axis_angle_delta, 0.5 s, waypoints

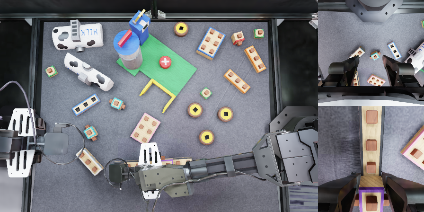R -91 7 51, 2 -3 -100, 100 7 2, 31. L -10 303 193, 0 -1 -100, 100 0 0, 53. Camera 2 -9 844, 12 0 -99, 0 -100 0

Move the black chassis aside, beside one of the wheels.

right position: 2.2 -11.8 5.7; rotation: 0.06 0.05 1.00 22.8; gripper: 0.0
left position: 0.0 0.0 0.0; rotation: 0.56 0.54 -0.63 0.1; gripper: 5.4
